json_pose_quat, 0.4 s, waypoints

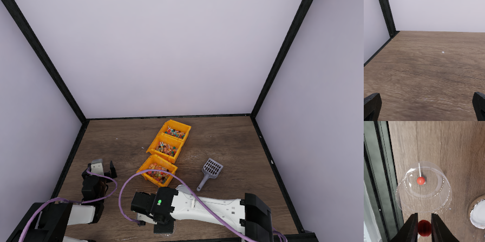R 98 19 118, 1 5 -100, 100 -5 1, 12. L 361 331 97, 95 21 -23, 20 -98 -5, 87. Camera -55 -30 873, 66 -5 -75, -5 -100 1
{"right": {"position": [0.098, 0.019, 0.118], "rotation": [0.014, -0.722, -0.691, -0.024], "gripper": 0.012}, "left": {"position": [0.361, 0.331, 0.097], "rotation": [0.083, -0.782, -0.064, -0.614], "gripper": 0.087}}

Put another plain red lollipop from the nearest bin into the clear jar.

{"right": {"position": [0.098, 0.019, 0.057], "rotation": [0.015, -0.723, -0.691, -0.024], "gripper": 0.010}, "left": {"position": [0.361, 0.332, 0.098], "rotation": [0.084, -0.782, -0.064, -0.614], "gripper": 0.088}}
